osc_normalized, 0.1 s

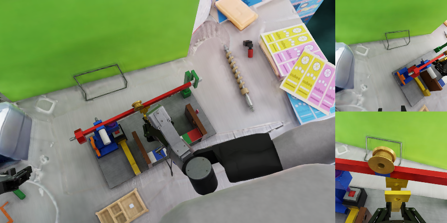R 393 24 96, 82 26 -51, 30 -95 0, 16. L 320 347 243, 42 -40 -82, -33 -90 27, 37. Camera 117 64 928, 32 -11 -94, -32 -95 0

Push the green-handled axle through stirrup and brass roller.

[0.010, -0.001, -0.004, -0.013, 0.001, -0.046, 1.00, 0.000, 0.000, 0.000, 0.000, 0.000, 0.000, -0.05]
